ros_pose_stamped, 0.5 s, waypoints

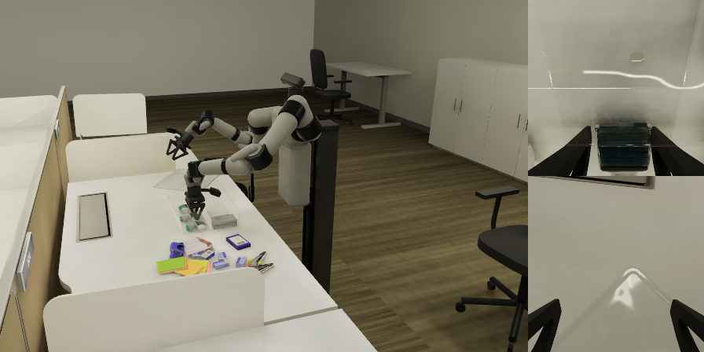R 503 -406 167, 72 13 -68, 17 -99 -1, 89. L 469 -2 22, -1 1 -100, -3 100 1, 46. Base. Camera 769 1771 845, -30 -89 -34, -95 32 0
right_pose: {position: {x: 0.5025, y: -0.4064, z: 0.1669}, orientation: {x: -0.914, y: -0.075, z: -0.397, w: 0.039}}
right_gripper: {position: 0.0890}
left_pose: {position: {x: 0.4687, y: -0.0022, z: 0.0224}, orientation: {x: 0.015, y: -1.000, z: -0.003, w: 0.003}}
left_gripper: {position: 0.0460}
base: {forward: 0.0000, left: 0.0000, turn_left: 0.000}

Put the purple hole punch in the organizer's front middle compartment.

right_pose: {position: {x: 0.5025, y: -0.4064, z: 0.1667}, orientation: {x: -0.914, y: -0.075, z: -0.395, w: 0.046}}
left_pose: {position: {x: 0.4820, y: 0.0220, z: 0.1207}, orientation: {x: 0.089, y: -0.996, z: 0.002, w: 0.001}}
left_gripper: {position: 0.0662}
